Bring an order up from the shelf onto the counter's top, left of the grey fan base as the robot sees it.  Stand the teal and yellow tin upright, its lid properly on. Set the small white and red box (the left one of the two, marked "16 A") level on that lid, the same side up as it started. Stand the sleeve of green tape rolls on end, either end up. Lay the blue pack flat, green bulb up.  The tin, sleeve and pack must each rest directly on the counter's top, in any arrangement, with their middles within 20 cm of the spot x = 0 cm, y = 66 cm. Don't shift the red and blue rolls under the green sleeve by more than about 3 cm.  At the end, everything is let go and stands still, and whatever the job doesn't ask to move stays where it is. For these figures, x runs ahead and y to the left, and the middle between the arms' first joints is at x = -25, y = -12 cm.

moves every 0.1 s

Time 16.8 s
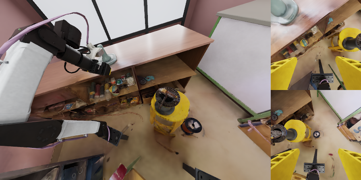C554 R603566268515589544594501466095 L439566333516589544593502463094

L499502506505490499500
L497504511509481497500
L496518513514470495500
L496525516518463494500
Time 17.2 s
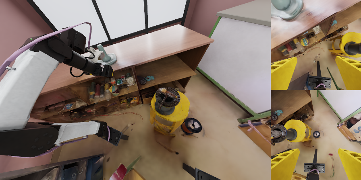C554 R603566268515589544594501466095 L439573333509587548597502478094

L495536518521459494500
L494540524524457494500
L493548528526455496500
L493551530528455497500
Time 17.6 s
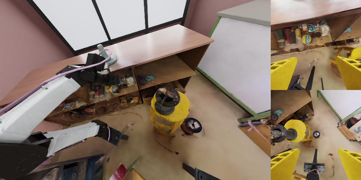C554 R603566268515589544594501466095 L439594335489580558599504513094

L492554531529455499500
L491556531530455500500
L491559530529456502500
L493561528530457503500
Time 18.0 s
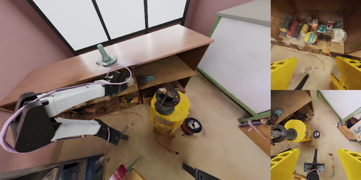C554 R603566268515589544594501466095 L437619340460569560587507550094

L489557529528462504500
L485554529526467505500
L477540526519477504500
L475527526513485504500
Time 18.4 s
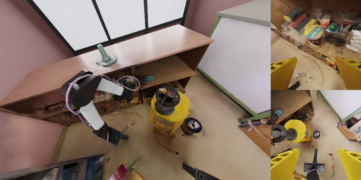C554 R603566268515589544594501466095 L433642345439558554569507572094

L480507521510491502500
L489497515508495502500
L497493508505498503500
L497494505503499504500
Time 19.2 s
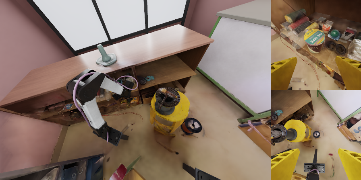C554 R603566268515589544594501466095 L430642350435553555565500576094

L497500498
L498501497
L498502497
L499502497
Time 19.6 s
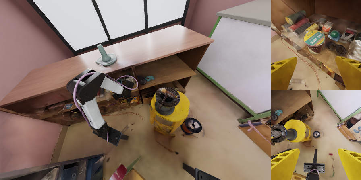C554 R603566268515589544594501466095 L430642351435552555565501576094

L499502497
L499502498
L499501499
hold
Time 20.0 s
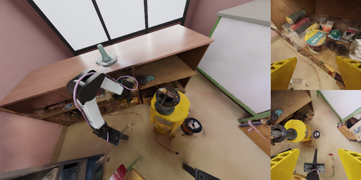C554 R603566268515589544594501466095 L429642350435552554565502576094

hold
hold
L492509512501501499500
L483518524502502498500
L472528534502502498500
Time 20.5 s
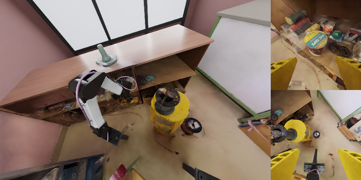C554 R603566268515589544594501466095 L424646353433552554564503577094

L469532539502503497500
L476526538503505497500
L483519536504505496500
L492510530504505497500
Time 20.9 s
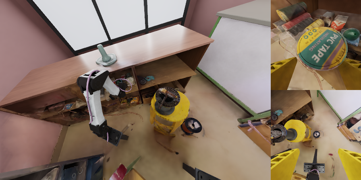C554 R603566268515589544594501466095 L414656358432553551563505578094

L493507523503503497500
L498504516502503497500
L502502513502503497500
L505501511502503497500
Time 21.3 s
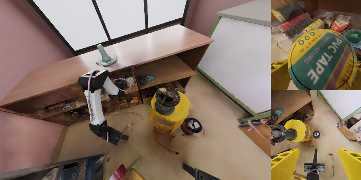C554 R603566268515589544594501466095 L411657361432552552563505577094

L506501510502502497500
L505501510502502497500
L505501509502502497493
L504501507502502497492
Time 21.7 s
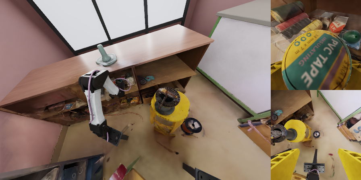C554 R603566268515589544594501466095 L411657363434552553564504577090

L503501504501501498495
L501500503
L500500501
hold
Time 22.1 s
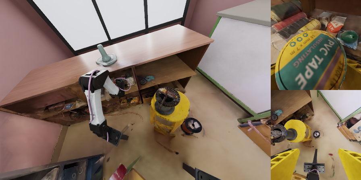C554 R603566268515589544594501466095 L412657364435553554565502576087

L499500499500500500460
L499500499500500500460
L500500499500500500460
L500500499500500500460
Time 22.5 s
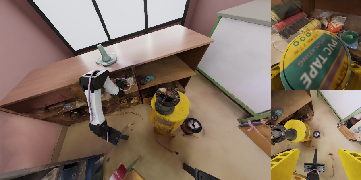C554 R603566268515589544594501466095 L412657364435553554565502576078

L500500499500500500460
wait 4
L500488497
L499476496499499500490
L499463492
L499450492501498501490
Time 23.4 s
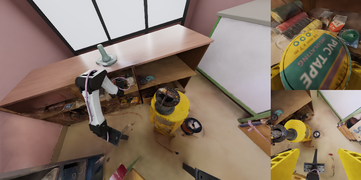C554 R603566268515589544594501466095 L412654361435555553566505575078

L500447478503498501490
L501452463503499502490
L493449446499500502490
L488442441497502503490
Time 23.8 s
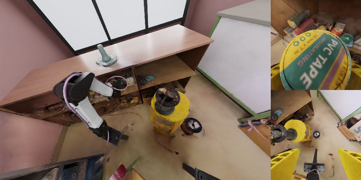C554 R603566268515589544594501466095 L411640349437557553566505575078

L477426450500502503490
L472419458501502502490
L463420467499502503490
L459425469495503503490
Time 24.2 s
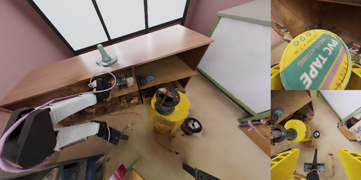C554 R603566268515589544594501466095 L401614336437553557566498575078

L457426477493505503490
L458420486495507503490
L454419497497508502490
L451422505498509502490
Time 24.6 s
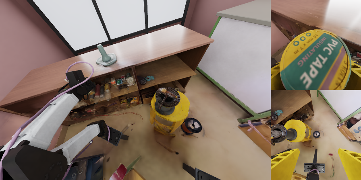C554 R603566268515589544594501466095 L386594330435555553564501577078

L443425520502510504490
L438427534505512505490
L435438547507512506490
L433445555508512507490
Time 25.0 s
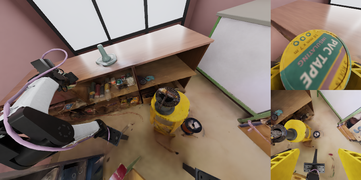C554 R603566268515589544594501466095 L359578337437558551564502576078

L436457561509512508490
L436462565510510508490
L448471558511508509490
L458477550511507510490
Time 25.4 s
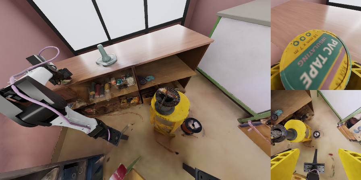C554 R603566268515589544594501466095 L339581353441560554569502573078

L474484533511505510490
L482487523511503509490
L491496512507502506490
L497506505503501503490
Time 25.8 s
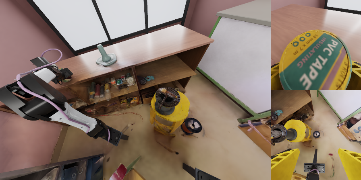C554 R603566268515589544594501466095 L334582359440555558570501571078

L499505503
L501504502
L501504501
L501504500
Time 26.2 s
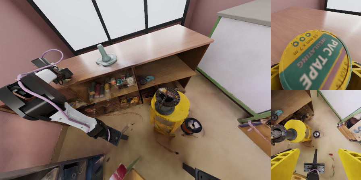C554 R603566268515589544594501466095 L334583359439553559570502571078

L502504500
L502504500
L502504500
L502504500
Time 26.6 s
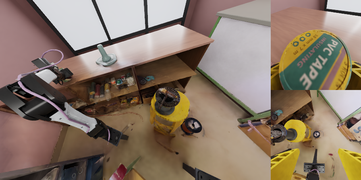C554 R603566268515589544594501466095 L334583359439553559570502571078

L502504500
L502504500500501498517
L502504500500501498517
L502504500500501498516
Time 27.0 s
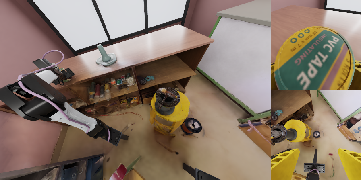C554 R603566268515589544594501466095 L335584359440554559571502571093

hold
L507495492501500500500
L515495483500499500500
L529493471499501500500
